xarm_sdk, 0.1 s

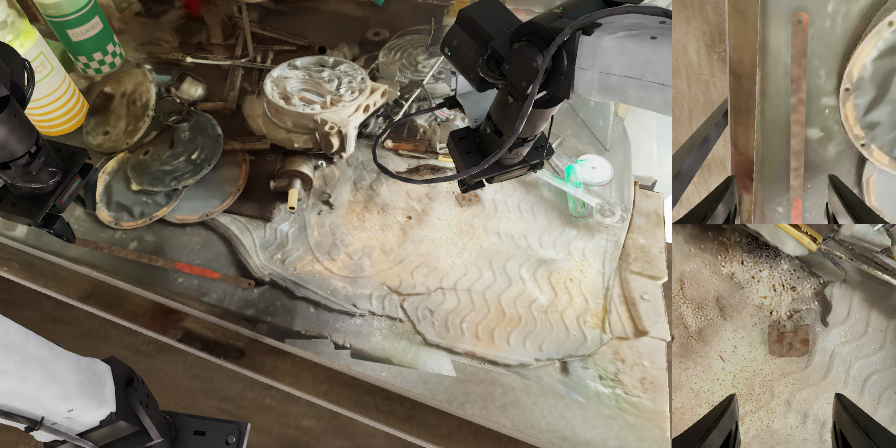R 356 -26 80, 18 8 -98, 44 -90 0, 46. L 230 475 102, -2 7 -100, 99 -15 -3, 45. Camera -36 69 576, 52 14 -84, 14 -99 -7
right.set_servo_cartesian([355.8, -26.0, 79.6, 179.8, -11.2, 25.9])
right.set_gripper_position(400)
left.set_servo_cartesian([229.8, 475.1, 101.9, -178.0, -3.5, 81.5])
left.set_gripper_position(386)

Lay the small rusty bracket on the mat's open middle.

right.set_servo_cartesian([359.8, -25.3, 74.2, 179.6, -11.1, 25.7])
right.set_gripper_position(410)
left.set_servo_cartesian([232.3, 471.2, 117.3, -179.4, -4.5, 81.6])
left.set_gripper_position(392)
